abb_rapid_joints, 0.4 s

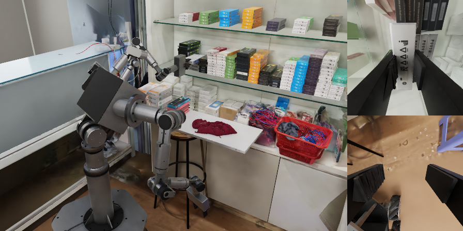R joints 119 -89 -60 -79 12 52 -10, 491 -394 -365, 26 2 -97, 2 -100 -2, 72. L joints -88 70 69 -105 -40 85 -45, 902 249 349, 94 33 0, 0 1 -100, 22. Base. Camera -417 -1338 928, 53 72 -44, 80 -60 0
T_ROB_R: MoveAbsJ [118.7,-89.4,-59.7,-78.9,11.9,52.3,-9.9], vmax, fine, tool0;
T_ROB_R: g_MoveTo 71.6;
T_ROB_L: MoveAbsJ [-87.8,70.0,68.8,-104.6,-39.8,84.7,-45.4], vmax, fine, tool0;
T_ROB_L: g_MoveTo 22.3;
Set_base [0.0,0.0,0.0];

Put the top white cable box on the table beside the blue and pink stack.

T_ROB_L: MoveAbsJ [-88.3,71.0,66.1,-107.9,-41.6,89.0,-46.2], vmax, fine, tool0;
T_ROB_L: g_MoveTo 17.9;
